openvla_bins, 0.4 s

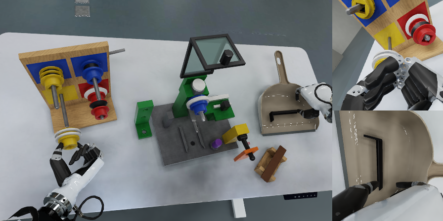R 466 -21 873, -25 16 96, -11 -98 13, 30, tips -33 98 197, -38 153 215, -44 110 161, -64 116 153, -85 122 146. L -245 89 631, -56 -59 58, 69 7 73, 35, tips 40 105 193, 43 174 206, 46 120 151, 68 124 144, 89 128 137. Camera 762, 18 -40 -90

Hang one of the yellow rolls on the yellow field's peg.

128 128 128 128 128 128 87 128 128 128 128 128 128 128 128 128 128 128 128 128 128 128 122 121 142 131 125 127 51 128 128 128 128 128 128 128 128 128 128 128 128 128 128 128
